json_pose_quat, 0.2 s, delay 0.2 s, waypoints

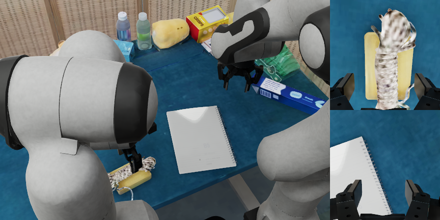R 388 -302 173, -1 0 -100, -55 -84 0, 52. L 315 91 85, -3 -1 -100, -98 -18 3, 70. Camera -308 234 1042, 60 -25 -76, -39 -92 0
{"right": {"position": [0.388, -0.302, 0.173], "rotation": [0.001, 0.959, -0.284, -0.002], "gripper": 0.052}, "left": {"position": [0.315, 0.091, 0.085], "rotation": [0.013, 0.769, -0.639, -0.009], "gripper": 0.070}}

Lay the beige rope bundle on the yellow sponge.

{"right": {"rotation": [0.002, 0.959, -0.285, -0.001]}, "left": {"position": [0.307, 0.093, 0.185], "rotation": [0.001, 0.764, -0.645, -0.001]}}
